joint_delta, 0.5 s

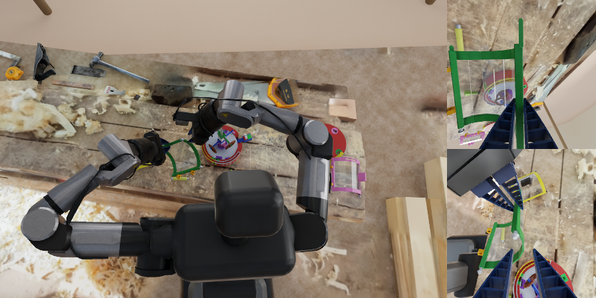R joints -95 -34 58 -85 78 -73 75, 361 131 250, -7 53 -84, 100 -1 -10, 28. L joints -16 107 -9 -135 -82 -46 121, 347 223 209, 37 -32 -87, 92 27 29, 10. Camera -14 33 1271, 30 -2 -95, -5 -100 1

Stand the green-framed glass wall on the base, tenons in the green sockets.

R510530530512525537502501 L500500500500500500500490
